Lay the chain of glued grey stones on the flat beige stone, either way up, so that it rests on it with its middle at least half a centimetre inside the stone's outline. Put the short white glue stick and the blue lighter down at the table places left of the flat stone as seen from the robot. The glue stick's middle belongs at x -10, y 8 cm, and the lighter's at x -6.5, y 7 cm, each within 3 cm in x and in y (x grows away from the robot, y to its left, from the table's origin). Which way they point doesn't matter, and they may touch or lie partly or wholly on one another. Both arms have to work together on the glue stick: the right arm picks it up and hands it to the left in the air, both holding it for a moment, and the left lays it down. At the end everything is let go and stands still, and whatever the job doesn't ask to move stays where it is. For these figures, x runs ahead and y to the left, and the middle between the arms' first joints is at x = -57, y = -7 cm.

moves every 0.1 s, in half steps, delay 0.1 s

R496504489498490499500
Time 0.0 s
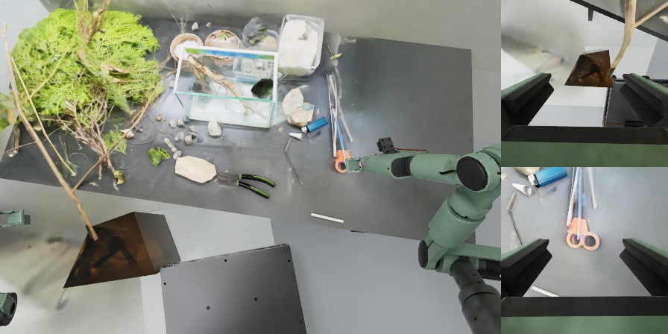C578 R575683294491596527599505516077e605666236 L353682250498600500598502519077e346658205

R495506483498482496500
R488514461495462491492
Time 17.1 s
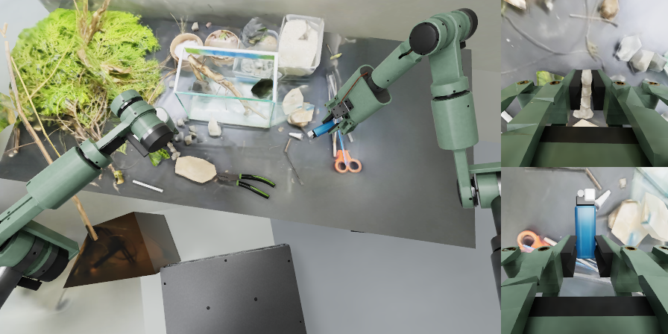C578 R555690319477597488453500588021e611638269 L438705312491599510578501563011e398622243

L500500500500500500490
L500500500500500500490
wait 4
R493498486500504500490 L500490500
R485496475500508500490 L500478500
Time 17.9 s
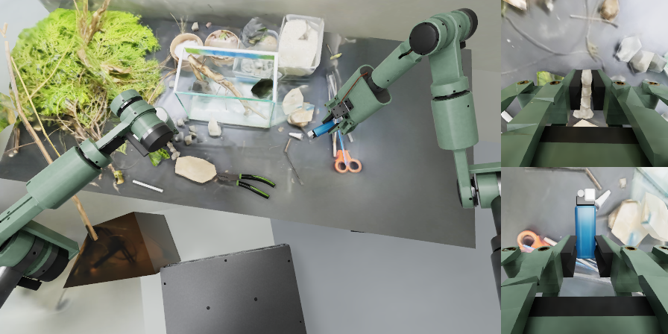C578 R555690319477597488454500589021e611639269 L438705312491599510578501563011e398622243

R468492448500514500490 L502462501
R448488424500522500490 L502450501
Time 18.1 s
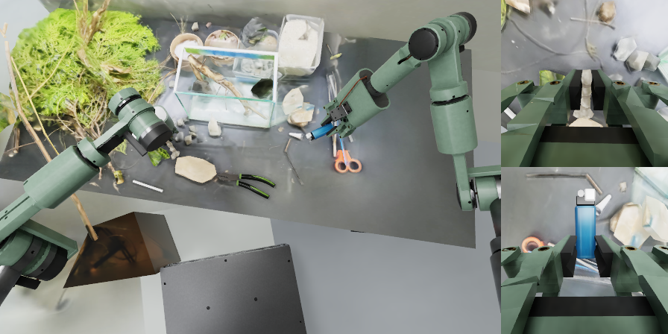C578 R553689316477597490459500591021e611641267 L439702312492599510578501563011e397621244

R430488415500526500490 L515460484500486500490
R418490414500528500490 L532474467500476500490
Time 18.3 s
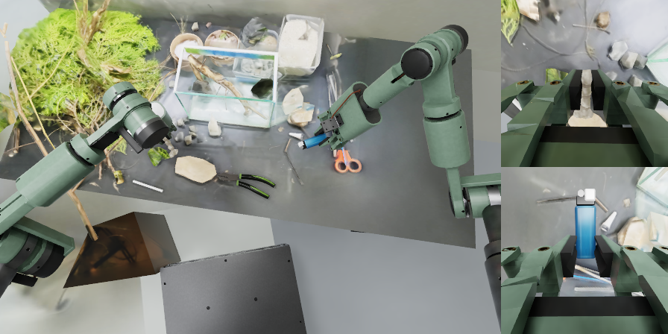C578 R549688309476597491465500594021e610644265 L439698312492599510578501563011e397619245

R400492426502528501490 L542490455500472500490e513500497
R393492438502530501490 L546502450500470500490e515504494
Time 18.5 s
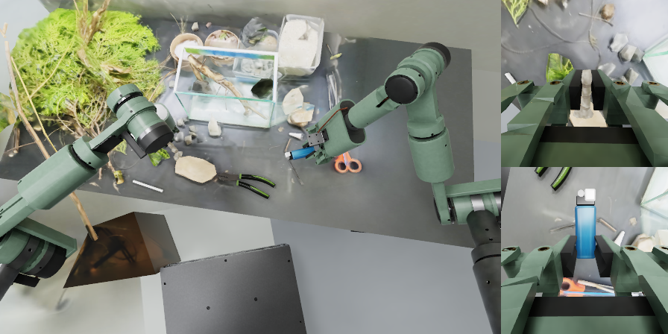C578 R537686298475597495479500598021e603650261 L443694307491599509569500573011e398619244

R393494451499528502490 L545506451500470500490
R398494463499524502490 L544506453500470500490
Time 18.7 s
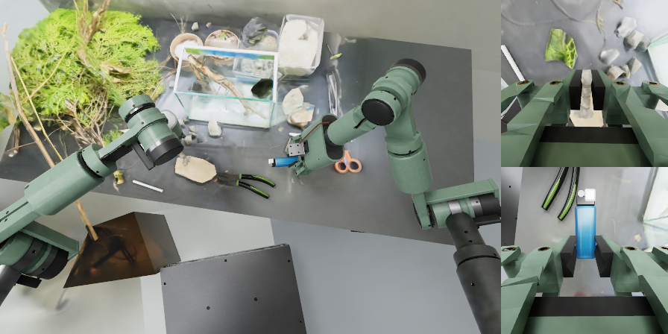C578 R526686292474597497492500600021e594653259 L448695302490599508559500581011e400619244

R429496476500516500490 L532506464500480500490
R457498486500508500490 L522504476500488500490
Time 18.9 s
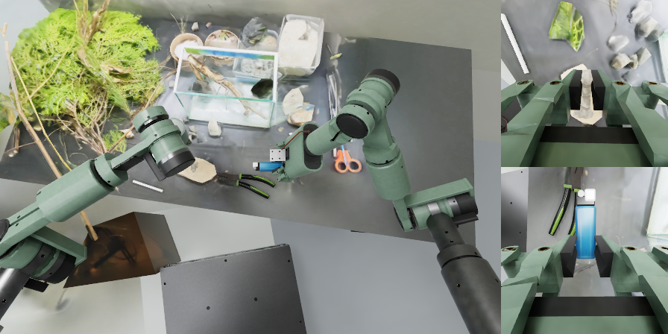C578 R516686289474597499500501600021e586655258 L452695297489599507551500586011e403621243

R479498494 L510502488500494500490e500492503
R496498499 Le495490506
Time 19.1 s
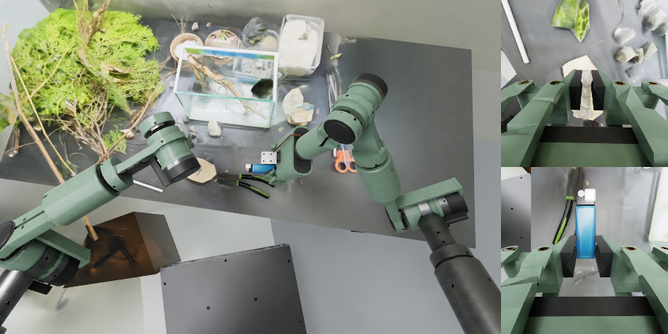C578 R513685287474597500503501600021e583655258 L454696295489599506547500588011e404621242

hold
hold
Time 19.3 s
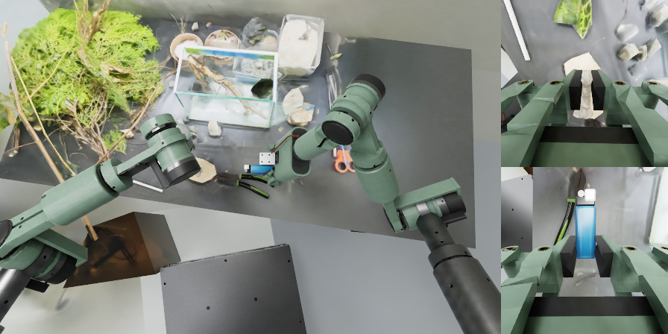C578 R512685287474597500503501600021e582655257 L454696294489599506547500588011e403621243

hold
L500502500
L502504501
L502504501
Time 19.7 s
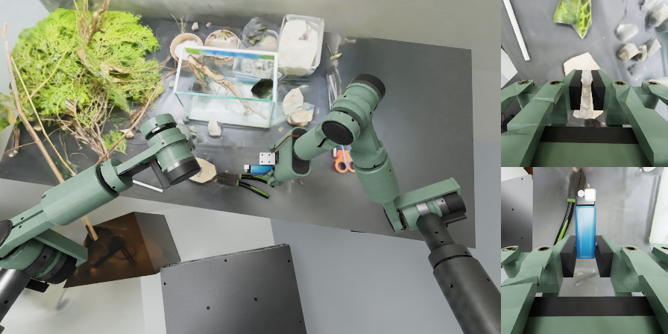C578 R512685287474597500503501600021e582655257 L454696294489599506547500588011e403621243

L500504500
L500504500e491486508
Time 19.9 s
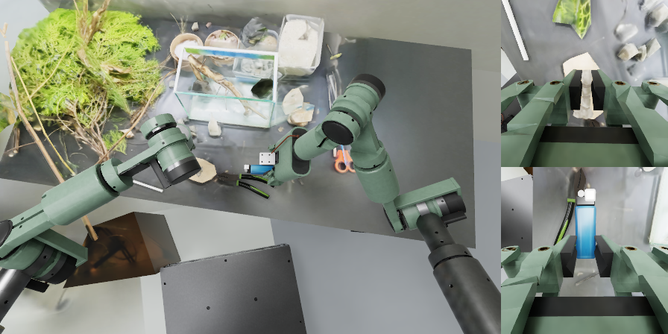C578 R512685287474597500503501600021e582655257 L454696295489599506547500588011e403620243

L500506500e491484508
hold
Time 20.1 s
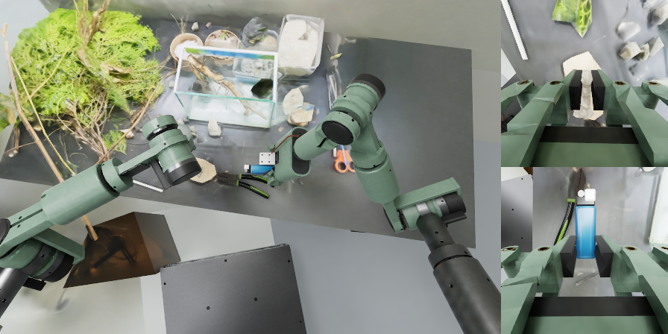C578 R512685287474597500503501600021e582655257 L454697294489599506547500588011e403619243

L500504500
L500506500
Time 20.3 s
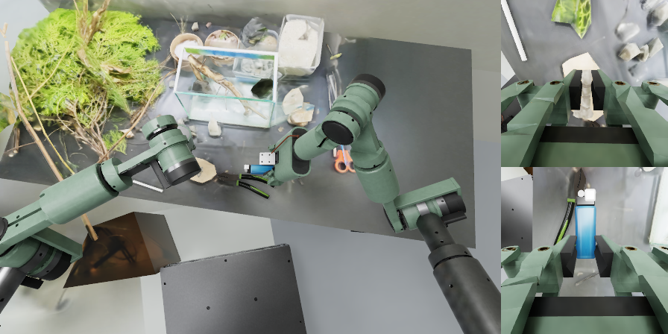C578 R512685287474597500503501600021e582655257 L454697295489599506547500588011e402619243

L500506500
L500504500e495486506
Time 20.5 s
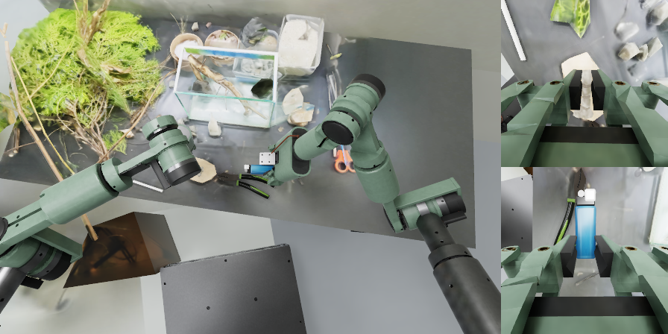C578 R512685287474597500503501600021e582655257 L454697295489599506547500588011e402619243

L500504500e494484508
L500504500
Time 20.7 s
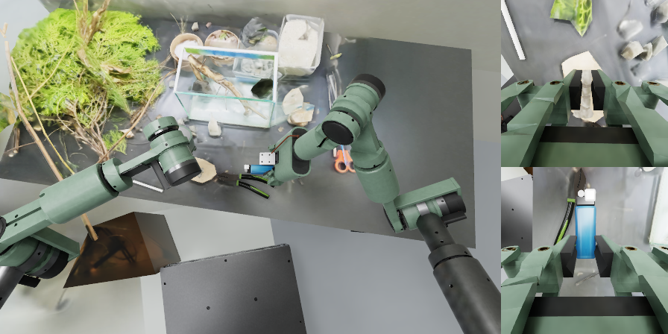C578 R512685287474597500503501600021e582655257 L454699294489599506547500588011e402618244

L503506500
L503506500
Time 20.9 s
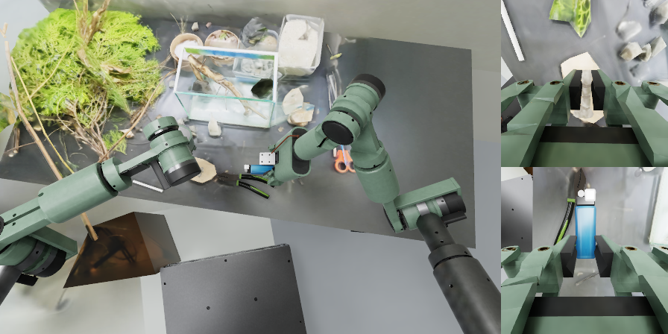C578 R512685287474597500503501600021e582655257 L454699295489599506547500588011e402617244

hold
L500504500e496488505
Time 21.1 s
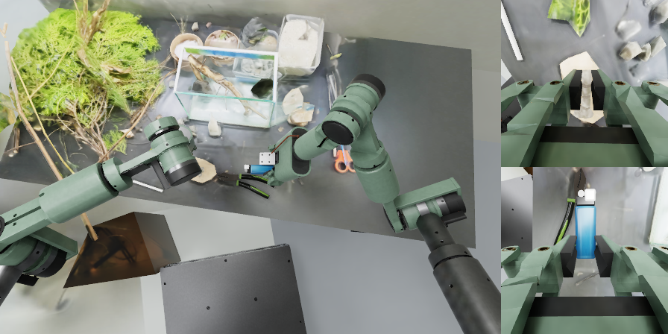C578 R512685287474597500503501600021e582655258 L454699295489599506547500588011e402617244

L500506500e495486506
hold
